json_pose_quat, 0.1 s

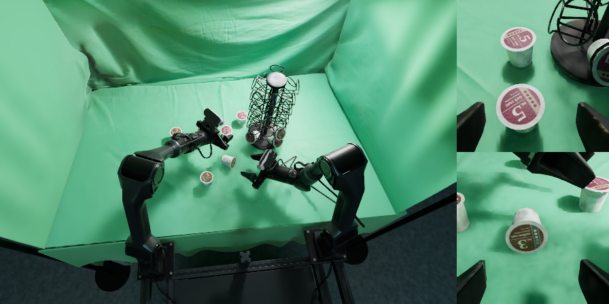R 290 -61 55, 51 75 -42, 82 -57 -1, 75. L 437 29 80, 54 -63 -56, -76 -65 -1, 74. Camera -163 46 991, 48 -3 -87, -8 -100 -1
{"right": {"position": [0.290, -0.061, 0.055], "rotation": [0.256, -0.748, -0.390, -0.472], "gripper": 0.075}, "left": {"position": [0.437, 0.029, 0.080], "rotation": [0.195, 0.799, -0.373, 0.429], "gripper": 0.074}}

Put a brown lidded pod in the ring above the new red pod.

{"right": {"position": [0.293, -0.050, 0.051], "rotation": [0.272, -0.732, -0.403, -0.477], "gripper": 0.074}, "left": {"position": [0.442, 0.036, 0.077], "rotation": [0.192, 0.802, -0.367, 0.430]}}
